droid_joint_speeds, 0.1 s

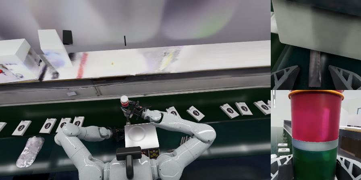R joints -153 28 150 -127 92 -16 0, 423 34 427, 47 88 5, 88 -47 7, 51. L joints 161 49 -108 -108 -73 -16 -7, 345 84 19, 17 -69 -71, -97 -25 0, 45. Camera -74 -43 1198, 64 -2 -77, -7 -100 -3

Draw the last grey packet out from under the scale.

[-0.01, 0.00, -0.01, -0.09, -0.11, -0.05, -0.17, 0.89, 0.05, 0.03, -0.01, 0.04, 0.00, -0.01, 0.01, 0.43]
